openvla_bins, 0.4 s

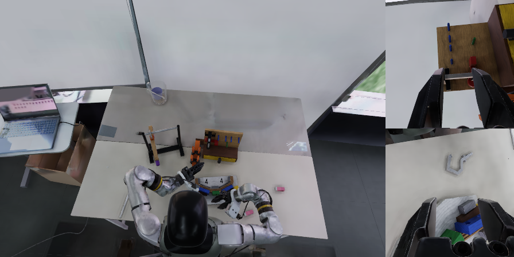R 107 338 1031, -74 45 50, -65 -68 -34, 40. L 41 169 1043, 82 -48 31, -7 46 88, 26. Camera 1136, 0 -51 -86

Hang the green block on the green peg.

129 132 138 163 153 88 122 128 128 128 128 128 128 85
